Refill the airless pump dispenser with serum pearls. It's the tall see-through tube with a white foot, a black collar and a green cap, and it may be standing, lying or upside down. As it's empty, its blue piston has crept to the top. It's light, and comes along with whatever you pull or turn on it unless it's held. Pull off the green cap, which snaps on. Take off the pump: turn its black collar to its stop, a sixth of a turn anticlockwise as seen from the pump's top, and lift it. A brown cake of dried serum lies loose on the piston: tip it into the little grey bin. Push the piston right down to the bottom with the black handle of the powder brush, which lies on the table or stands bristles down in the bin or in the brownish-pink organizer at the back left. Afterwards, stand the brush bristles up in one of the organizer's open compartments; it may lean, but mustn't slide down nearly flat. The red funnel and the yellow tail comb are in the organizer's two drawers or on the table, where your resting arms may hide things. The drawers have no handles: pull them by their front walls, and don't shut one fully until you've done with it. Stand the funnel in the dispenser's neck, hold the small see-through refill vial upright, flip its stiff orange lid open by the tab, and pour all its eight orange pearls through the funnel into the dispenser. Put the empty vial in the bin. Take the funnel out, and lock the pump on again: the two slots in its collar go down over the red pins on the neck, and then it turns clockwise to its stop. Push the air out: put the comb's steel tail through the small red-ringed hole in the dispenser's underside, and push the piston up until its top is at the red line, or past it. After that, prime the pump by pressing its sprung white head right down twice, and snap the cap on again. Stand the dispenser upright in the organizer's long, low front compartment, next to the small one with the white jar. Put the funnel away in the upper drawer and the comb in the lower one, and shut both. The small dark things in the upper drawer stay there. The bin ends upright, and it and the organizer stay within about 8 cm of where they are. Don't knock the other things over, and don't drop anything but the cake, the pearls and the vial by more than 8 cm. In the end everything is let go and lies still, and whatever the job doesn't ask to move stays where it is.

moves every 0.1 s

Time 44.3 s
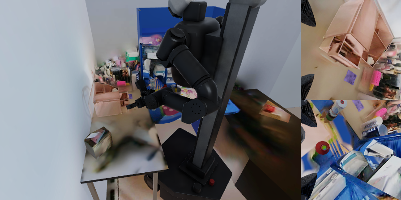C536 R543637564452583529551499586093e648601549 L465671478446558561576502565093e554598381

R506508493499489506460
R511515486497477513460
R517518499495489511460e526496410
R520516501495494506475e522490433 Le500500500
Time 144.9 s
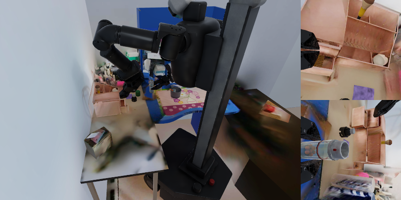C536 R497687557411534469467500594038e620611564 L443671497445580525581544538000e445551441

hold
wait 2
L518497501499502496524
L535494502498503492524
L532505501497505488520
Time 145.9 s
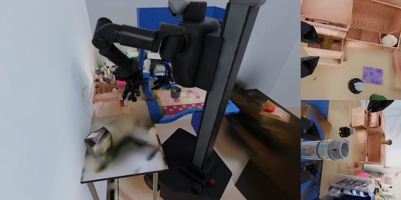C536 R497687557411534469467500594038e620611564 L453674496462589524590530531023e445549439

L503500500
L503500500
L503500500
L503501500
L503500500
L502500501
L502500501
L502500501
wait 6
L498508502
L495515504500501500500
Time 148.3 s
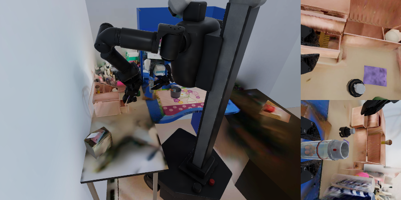C536 R497687557411534469467500594038e620611564 L452683498462589524590531530013e445555445

L523500505e501511504
L529501506e501514507
L533501507
L532501507
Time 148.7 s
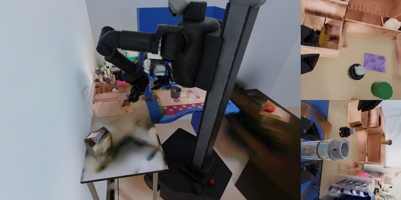C536 R497687557411534469467500594038e620611564 L463683501461589524590531530012e446560448

L529501506
L525501505
L519500504
L515500503
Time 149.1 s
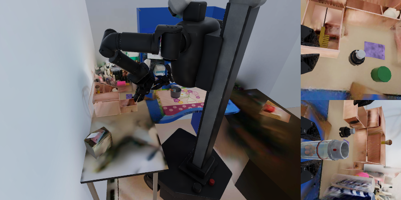C536 R497687557411534469467500594038e620611564 L471683502462589524590530530012e447563453

L508500502e501507500
L503500501e500505497
hold
hold
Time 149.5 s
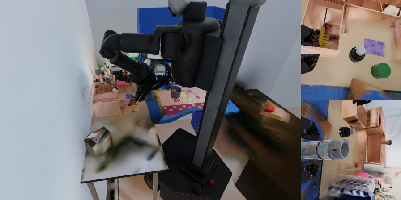C536 R497687557411534469467500594038e620611564 L473683503462590524591530530012e447564452

hold
L503491497500500501510
L507481494500500500510
L505481507496505496540
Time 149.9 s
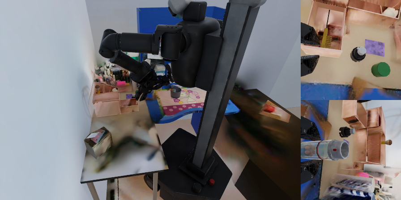C536 R497687557411534469467500594038e620611564 L475679501464591522591529528023e447561453

L496486520491510493540
L483491541488516490531
L475498551486520488515
L470498554488519489505e520486544
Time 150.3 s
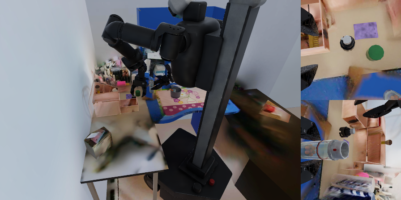C536 R497687557411534469467500594038e620611564 L471678514486599510599514499059e452550465

L473500548489517489500e521502540
L482502536493512491500
L487501526495509494500
L494501511497505496500
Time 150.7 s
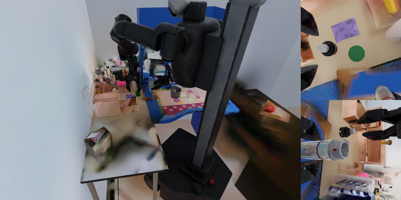C536 R497687557411534469467500594038e620611564 L465679527500600501598500481059e458551477

L496500505e500506501
Le498505497
hold
hold
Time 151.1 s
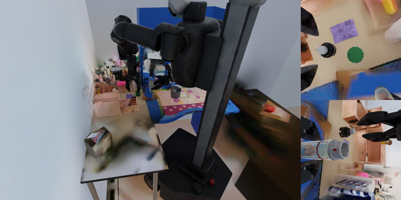C536 R497687557411534469467500594038e620611564 L464679527500600500598500480059e458553477

hold
L499516500
L498531500500499500500
L501535495
L501530496e501532498
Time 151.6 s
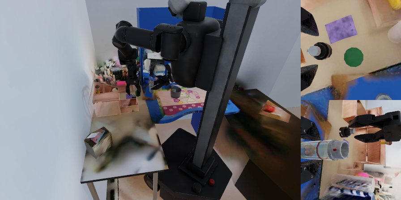C536 R497687557411534469467500594038e620611564 L464689527500600500598500481059e459560479

L501526498e500531496
L503524500
L503514500500499500460
L502505500500500500460
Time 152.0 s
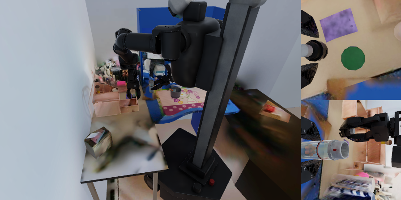C536 R497687557411534469467500594038e620611564 L464697527500600500598500482047e460568478

L501500500500500500460
L500500500500500500460
L500500500500500500460
L500500500500500500460
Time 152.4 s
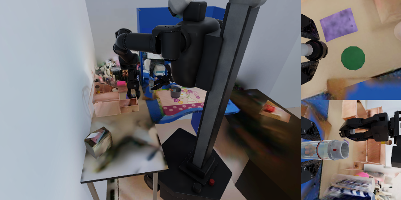C536 R497687557411534469467500594038e621610565 L464697527500600500598500482042e459567477

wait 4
R502485496506502499490 L504481501502500499490
R505470492513503497490 L508461501504501498490
R508465483521502496490 L521448506511502496490
R510470478526503494490 L534446508516502494490e472481450
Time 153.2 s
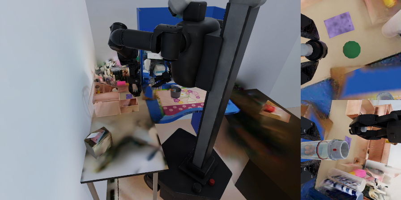C536 R500679555413547485472478593038e628602570 L470682528503599511598499480042e453559469

R511474475524502493490 L543447505518503492490e475490444
R508474475521500493490 L545446507520503492490
R504479483516500495490 L545446507520503493490
R500481487511500497490 L543446506519503493490
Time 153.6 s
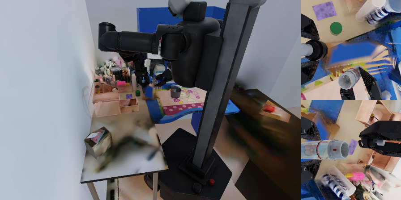C536 R504672549419558502470456584038e631597572 L488661531514592537597495476042e446556448

R499489494506500499490 L542451507519503494490
R496492495 L540455508518502494490e497510466
R498497501 L528482509510501496490e499516487
R498498502 L514506512504500498490
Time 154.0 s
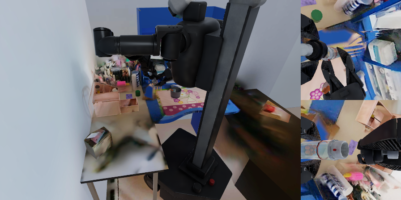C536 R504670547419558503470453583038e631597572 L500649535520582554596494473042e445559438

R498498502 L506510507
R498498502 L502504501
R498498501
R498498501
R498498501
R498498501
R498498501
R499498501
R499498501
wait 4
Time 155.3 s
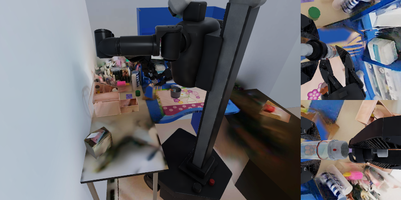C536 R504670547418558503470453583038e631597572 L501650536521582554596494473042e445561440

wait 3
L502502502
L504504503
L504504502
L503504503
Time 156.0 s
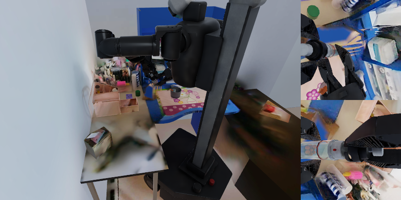C536 R504670547418558503470453583038e631597572 L502652537521582554596494473042e445561442

L503505504
L503504503
L503504502
L502505504
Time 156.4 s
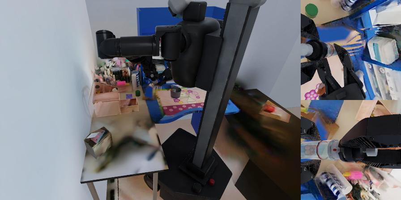C536 R504670547418558503470453583038e631597572 L503653539521582554596494473042e445563443

L502505503
L502505503
L502505503
L501504502
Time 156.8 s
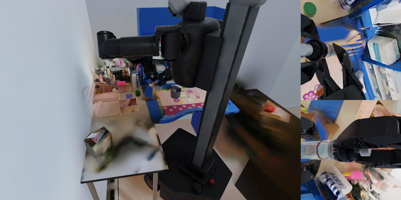C536 R504670547418558503470453583038e631597572 L504655540520582554596494473042e446564445

L502505502
L502506503
L502505503
L501503501
